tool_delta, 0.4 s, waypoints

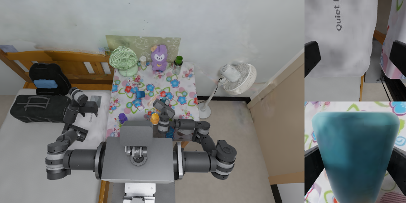R 107 1114 586, 6 72 70, 83 35 -44, 66. L -439 1126 493, 1 100 -5, 100 -1 -1, 86. Camera 1212, 2 88 48, 100 -2 0

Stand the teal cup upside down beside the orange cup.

R482576446502563461498
